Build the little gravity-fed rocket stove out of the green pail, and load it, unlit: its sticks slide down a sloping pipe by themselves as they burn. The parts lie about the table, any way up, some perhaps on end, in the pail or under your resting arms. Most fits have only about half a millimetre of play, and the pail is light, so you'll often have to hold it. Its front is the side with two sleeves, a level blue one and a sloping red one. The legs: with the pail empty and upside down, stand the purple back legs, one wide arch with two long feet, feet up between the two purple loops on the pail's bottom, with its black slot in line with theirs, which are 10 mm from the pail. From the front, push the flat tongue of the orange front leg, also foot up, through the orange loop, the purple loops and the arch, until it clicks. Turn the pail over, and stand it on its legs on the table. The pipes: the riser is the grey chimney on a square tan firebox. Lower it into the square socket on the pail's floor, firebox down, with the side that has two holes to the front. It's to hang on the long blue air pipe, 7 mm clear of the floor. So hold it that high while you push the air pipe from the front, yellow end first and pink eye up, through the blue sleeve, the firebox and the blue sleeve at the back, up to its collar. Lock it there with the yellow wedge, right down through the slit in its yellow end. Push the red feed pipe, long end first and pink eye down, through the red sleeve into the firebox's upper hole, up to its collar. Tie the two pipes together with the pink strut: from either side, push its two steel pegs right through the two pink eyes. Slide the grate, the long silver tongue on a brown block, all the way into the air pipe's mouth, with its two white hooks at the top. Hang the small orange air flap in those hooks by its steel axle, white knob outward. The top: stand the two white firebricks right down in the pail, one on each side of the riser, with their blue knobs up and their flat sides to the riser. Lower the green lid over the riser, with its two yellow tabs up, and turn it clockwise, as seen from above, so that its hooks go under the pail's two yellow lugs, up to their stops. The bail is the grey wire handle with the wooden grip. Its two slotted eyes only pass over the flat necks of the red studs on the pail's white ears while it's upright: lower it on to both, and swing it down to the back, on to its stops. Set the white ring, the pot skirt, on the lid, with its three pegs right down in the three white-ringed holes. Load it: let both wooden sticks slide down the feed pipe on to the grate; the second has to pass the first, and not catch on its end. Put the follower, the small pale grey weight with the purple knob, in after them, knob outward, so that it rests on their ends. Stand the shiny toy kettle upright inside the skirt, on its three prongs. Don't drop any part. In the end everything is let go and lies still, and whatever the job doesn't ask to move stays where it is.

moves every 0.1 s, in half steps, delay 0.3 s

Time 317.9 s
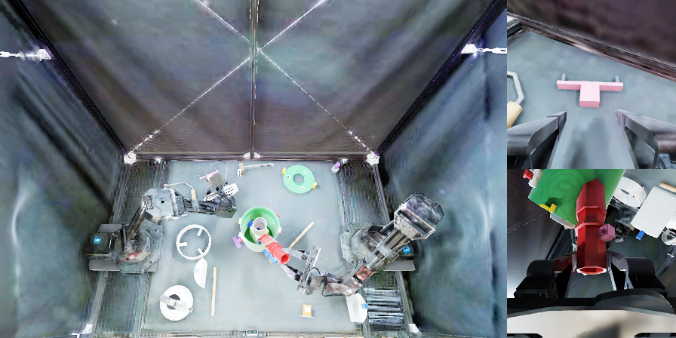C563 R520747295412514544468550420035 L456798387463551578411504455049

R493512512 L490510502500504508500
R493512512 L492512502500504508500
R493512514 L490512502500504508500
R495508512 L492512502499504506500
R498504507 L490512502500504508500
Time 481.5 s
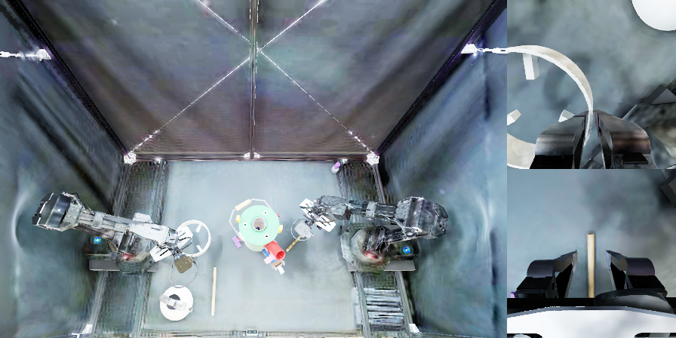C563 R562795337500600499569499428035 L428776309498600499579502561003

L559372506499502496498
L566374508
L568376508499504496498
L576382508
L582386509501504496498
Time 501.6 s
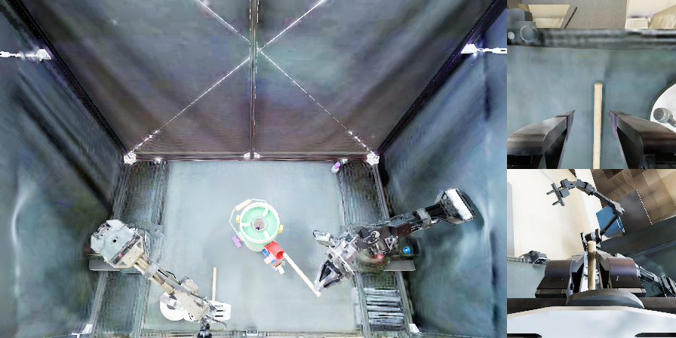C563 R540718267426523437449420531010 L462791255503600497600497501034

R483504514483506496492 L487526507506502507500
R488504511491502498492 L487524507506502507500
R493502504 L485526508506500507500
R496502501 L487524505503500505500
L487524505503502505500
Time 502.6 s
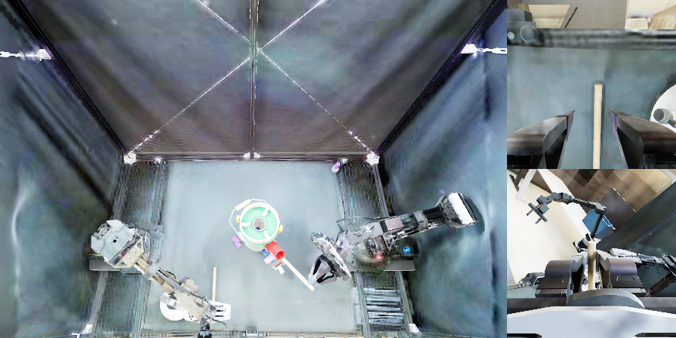C563 R536718270422513438448432551010 L462791255503600496600497501034

L487524505504502507500
L487524505504500507500
R498496500 L487524507505500505500
R498494500 L487524507505502505500
R498494500 L487524507505502505500
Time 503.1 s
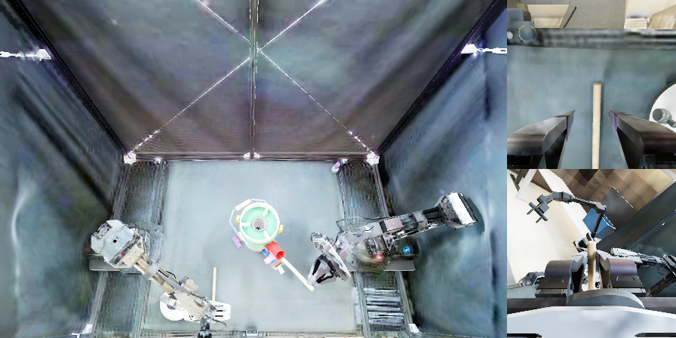C563 R536718270422514438448431551010 L461791255502600497600498501034

R498494500 L487524505504502507500
R498494500 L485524508506502507500
R498494500 L485524508506500507500
R500494500 L487524507505502505500
R500494500 L487524505503502505500
R500494500 L487524505503502505500
R500494500 L485524506504500507500
R500494500 L485522508506500507500
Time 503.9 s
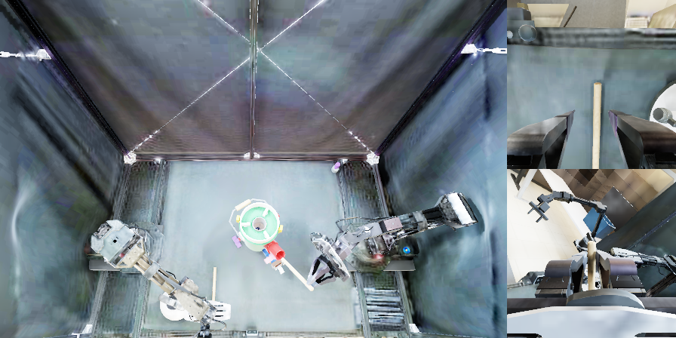C563 R536719270423514438448431550010 L462791255503600497600497501034

R500494500 L485524508506500507500
R500494500 L485524508506502507500
L487524505503502505500
L487524505503502505500
L487522505503500505500
L487522505506500507500
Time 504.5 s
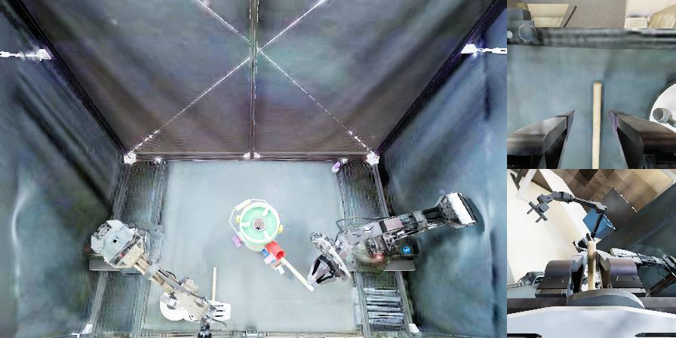C563 R536718270423514438448431550010 L461791255502600497600498501034

L485522508506502507500
L485524508506502507500
L487524505503502505500
L487524505503502505500
R493512514500502502492 L489522505503502505500
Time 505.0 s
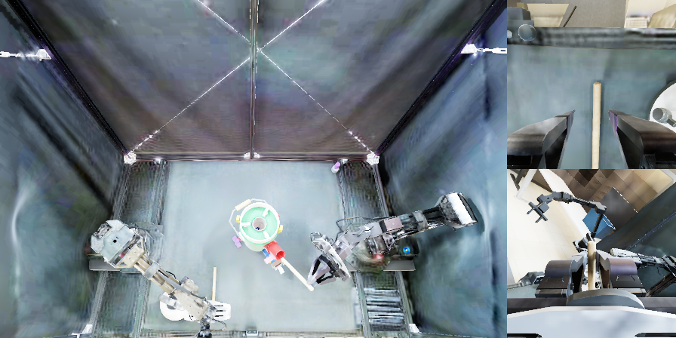C563 R536718270423513438448431550010 L461791255502600497600498501034

R488526526500504502491 L487522505506500507500
R486536528 L485524508506500507500
R487540522 L487524505504502507500
R482552527 L487524505503502505500
R474566537 L487524505503502505500
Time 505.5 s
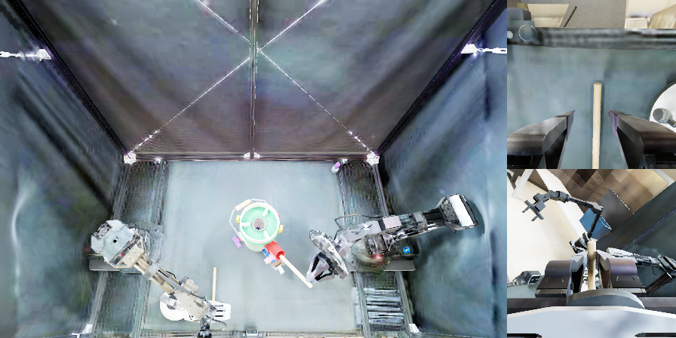C563 R534719274421511440451429551010 L461791255502600497600498501034

R476558535 L489522505503502505500
R476562537 L487522507506502507500
R478562534 L485524508506502507500
R480558534 L487524507506502507500
R483552531 L487524507505502505500
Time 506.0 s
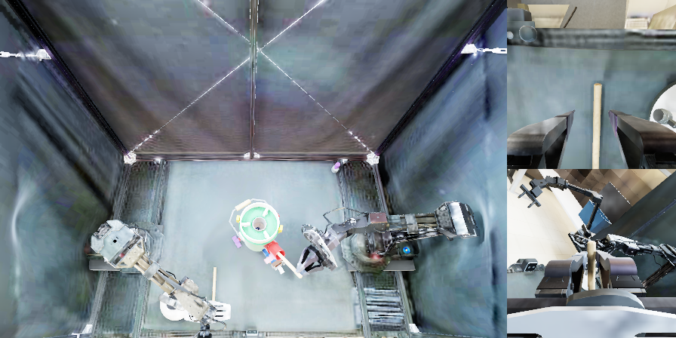C563 R529729280421512440450429550010 L461791255502600497600498501034

R485546524 L487524505503502505500
R489542521 L487524505503502505500
R492536516 L487522505504502507500
R495530514 L487522507506502507500
R497524511 L485524508506502507500
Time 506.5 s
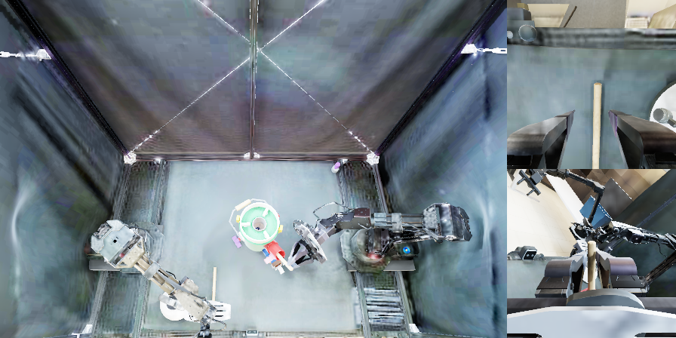C563 R525738287421513440450430551010 L462791255502600497600498501034

R498522509 L487524505503502505500
R499522506 L487524505503502505500
R499522506 L489522505503502505500
R500522508 L487522507506502507500
R500518508 L485524508506502507500
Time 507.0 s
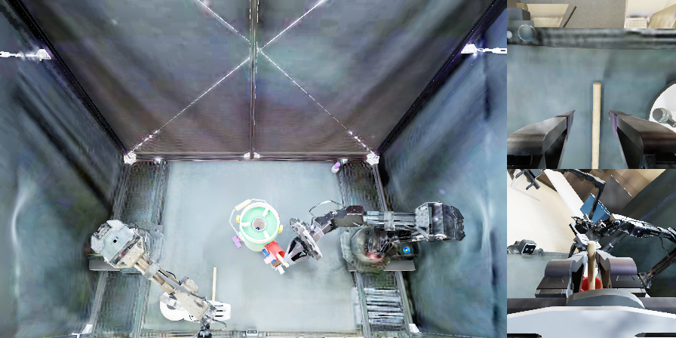C563 R523741290421513440450430551010 L462791255502600497600498501034

R503514503 L487524507506502507500
R504510501 L487524505503502505500
R504508499 L489522505503502505500
R505510497 L489522505503502505500
R505510497 L487524507506502507500
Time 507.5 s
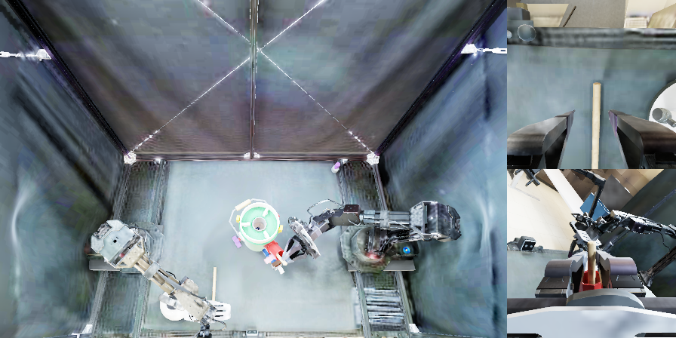C563 R522743291421513440450430551010 L461792255502600497600498501034

R506508499 L487524507506502507500
R506508499 L487522505503502505500
R507508496 L489522505503502505500
R507508496 L489522505503502505500
R506508499 L487522507505502505500
R506508499 L487522507505502505500
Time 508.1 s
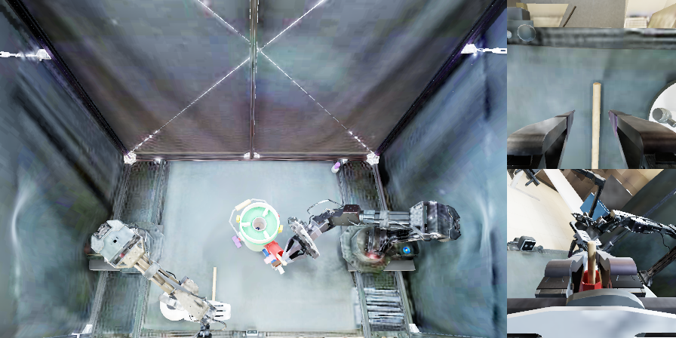C563 R522743291421513440450430551010 L461792255502600497600498501034

R506508499 L487522505503500505500
R505506497 L487522505503502505500
R505508497 L487522505504502507500
R506508499 L485522506504500507500
R506508499 L485522506504500507500
R506508499 L487522507505502505500
R507508496 L487522507505502505500
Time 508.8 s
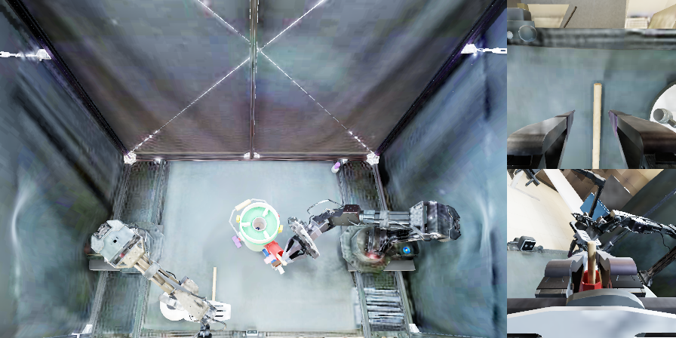C563 R522743291421513440450430551010 L461792255502600497600498501034

R505508497 L487522507505502505500
R506508499 L487522505503502505500
R506508499 L487522505503502505500
R506508499 L487522505504502507500
R505508497 L487522505506500507500
R505508497 L487522507506502507500
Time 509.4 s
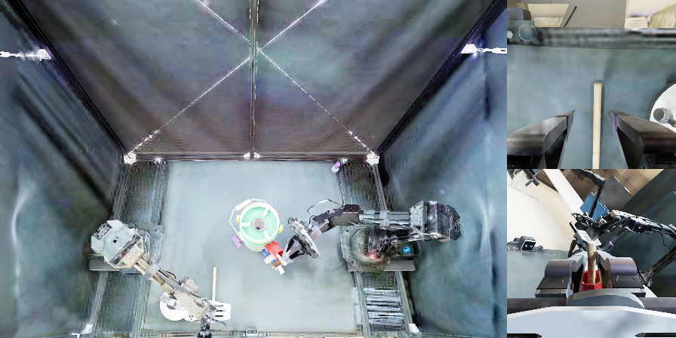C563 R522743291421513440450430551010 L462792255502600497600498501034

R506508499 L489522505503502505500
R506508499 L489522505503502505500
R506508499 L489522505503502505500
R507508496 L489522505503502505500
R505508497 L489522505503502505500
R504506499 L487522505503502505500
R504504499 L487522505503502505500
R504504499500500500519 L487522505505502505500
R504504499500500500519 L487522507506502507500
R504504499500500500515 L487522505504502507500
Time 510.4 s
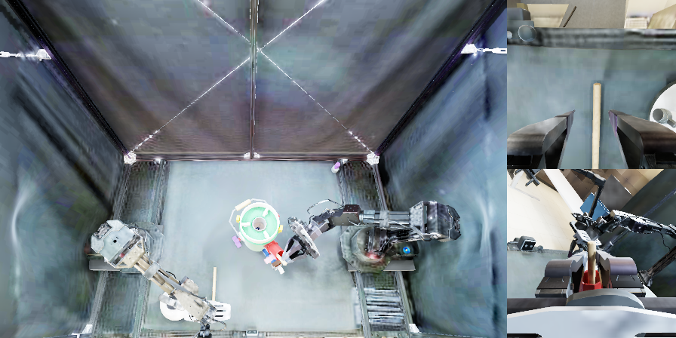C563 R522743291421513440450430551010 L461792255502600497600498501034

R504504499 L487522505503502505500
R504504499 L489522505503502505500
R504504499 L489522505503502505500
R504504499 L487522507505500505500
R504504499 L485536508506502507500
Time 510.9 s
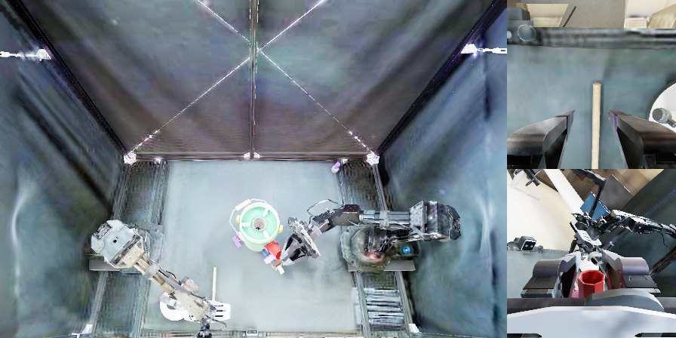C563 R522743291421513439449430551027 L461792255502600497600498501034

R504504499 L483552508506502509500
R504504499 L482564509506502509500
R504504499 L478566510506502509500
R504504499 L480562509506502509500
R504504499 L480558509506502509500
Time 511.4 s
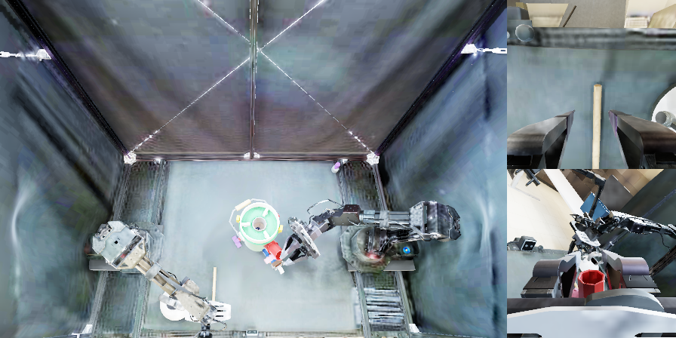C563 R522743291421513440449430551027 L461795255502600497600498501034

R504504499 L480552509506502509500
R504504499 L482542509506502507500
R504504499 L480540509506502507500
R504504499 L482540509506502507500
R504504499 L482542509506502507500
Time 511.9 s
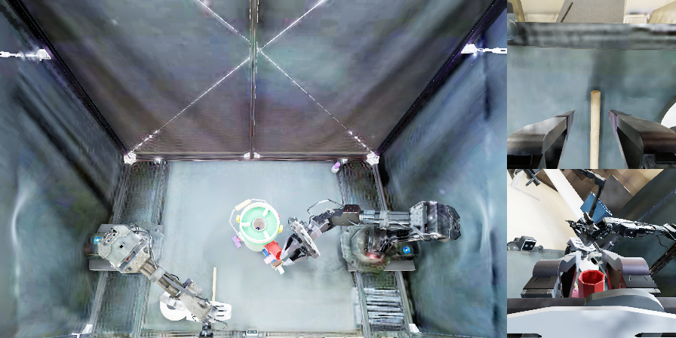C563 R522743291421513440449430551027 L461801255500600498600500501034

R504504499 L482542509506502507500
R504504499 L480542509506502507500
R504504499 L480536509506502507500
R504504499 L480530509506502507500
R504504499 L480526509506502507500
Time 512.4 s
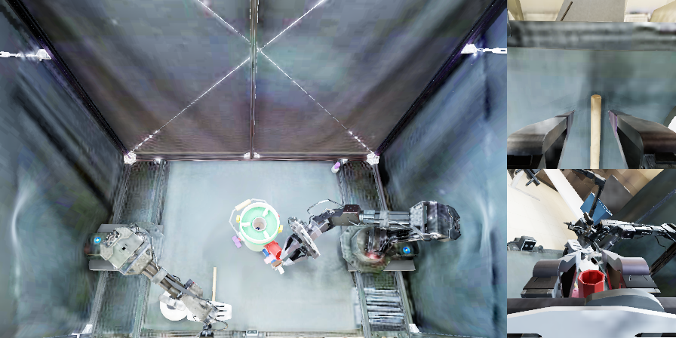C563 R522743291421513440449430551027 L461804255500600498600500501034

R504504499 L480526509506502507500
R504504499 L480526509506502507500
R504504499 L480526509506502507500
R504504499 L480526509506502507500
R504504499 L480526509506502507500
R504504499 L485518506503502505500
R504504499 L489516505
R504504499 L490514502
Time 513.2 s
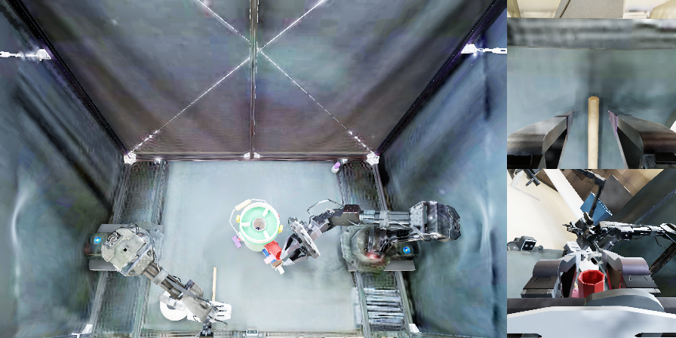C563 R522743291421513440449430551027 L460806256499600499600501501034

R504504499 L490514502
R504504499 L491514504
R504504499 L491514504
R504504499 L490514502
R504504499 L490514502
R504504499 L491514504
R504504499 L491514504
R504504499 L490514502
R504504499 L490514502
R504504499 L491514504
R504504499 L491514504
R504504499 L490514502
R504504499 L490514502
R504504499 L491514504
R504504499 L492508502
R504504499 L492504502500500502500
R504504499 L492504502
R504504499 L490506502
R504504499 L492504502
R504504499 L494504501
R504504499 L492504502
R504504499 L492504502
R504504499 L492504502
R504504499 L492504502
R504504499 L492504502
R504504499 L492504502
R504504499 L492504502
R504504499 L492504502
R504504499 L492504502
R504504499 L492504502
R504504499 L492504502
R504504499 L492504502
R504504499 L492504502
R504504499 L492504502
R504504499 L498498500500500500500
R504504499 L501492498498500499500
R504504499 L500492498
R504504499 L500494498
R504504499 L500494498
R504504499 L500494498
R504504499 L500494498
R504504499 L500494498
R504504499 L500494500
R504504499 L500492500
R504504499 L500494500
R504504499 L502494500
R504504499 L502494500
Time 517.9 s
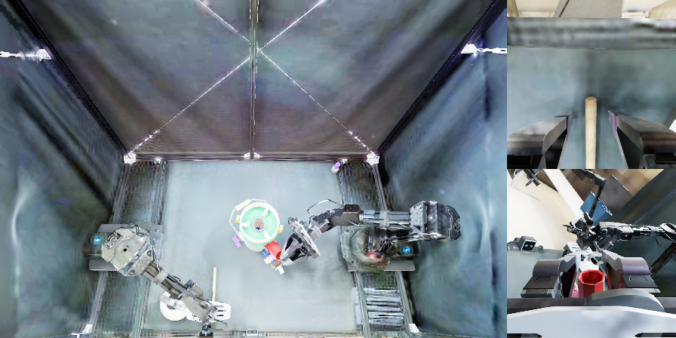C563 R522743291421513440449430551027 L459807256499600499600501501034

R504504499 L502494500
R504504499 L502494500
R504504499 L504494499500500498466
R504504499 L504494499500500498466
R504504499 L504494499500502498480
R504504499 L504496499500502500492
R504504499 L504496499500500500492
R504504499 L504496499500500498492
R504504499 L504496499
